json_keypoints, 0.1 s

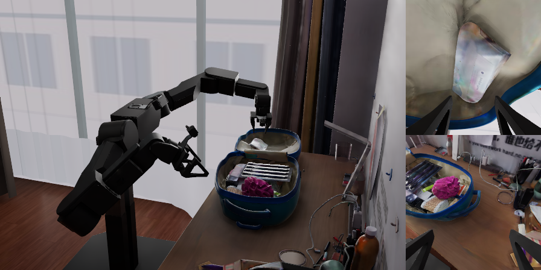R 472 -352 269, 74 40 -54, 48 -88 1, 99. L 565 450 124, -5 12 -99, -98 -20 3, 54. Base. Camera 783 -1545 827, -23 91 -34, 97 25 0
{"right": {"points": [382.5, -400.0, 333.0, 443.5, -299.9, 268.3, 500.1, -404.6, 269.0]}, "left": {"points": [571.6, 435.3, 243.4, 529.4, 442.2, 125.4, 601.5, 457.0, 123.4]}, "base": [0.0, 0.0, 0.000]}

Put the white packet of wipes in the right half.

{"right": {"points": [382.5, -399.9, 333.1, 443.6, -299.9, 268.4, 500.1, -404.5, 269.2]}, "left": {"points": [573.4, 435.0, 239.0, 529.4, 442.1, 121.6, 602.0, 456.0, 118.6]}}
